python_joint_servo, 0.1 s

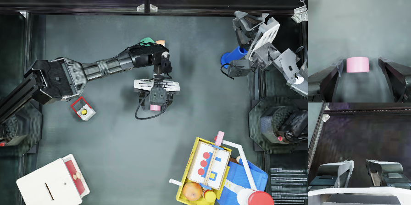R joints -42 -35 55 69 -15 -155, 281 -241 262, 80 53 -26, 21 15 97, 22. L joints 24 53 -34 -40 95 120, 64 -25 16, -72 9 -69, 6 100 6, 61. Camera -7 3 835, 11 -4 -99, -1 -100 4
right.servo_j([-0.739, -0.604, 0.966, 1.210, -0.264, -2.705])
right.gripper.move(0.022)
left.servo_j([0.414, 0.926, -0.585, -0.691, 1.658, 2.086])
left.gripper.move(0.061)

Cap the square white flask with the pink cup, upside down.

left.servo_j([0.422, 0.910, -0.599, -0.690, 1.652, 2.099])
left.gripper.move(0.062)
